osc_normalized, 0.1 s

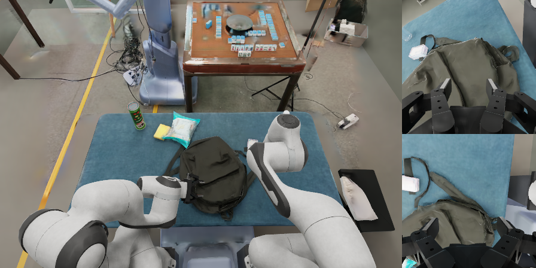R 336 -243 315, 0 -1 -100, -100 -1 0, 85. L 296 35 157, 18 -72 -67, -91 14 -40, 52. Camera -80 41 1226, 54 -1 -84, -3 -100 0

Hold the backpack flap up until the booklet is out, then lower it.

[0.000, 0.000, 0.000, 0.000, 0.000, 0.000, -1.00, -0.027, -0.025, -0.037, -0.045, -0.021, -0.021, -0.22]
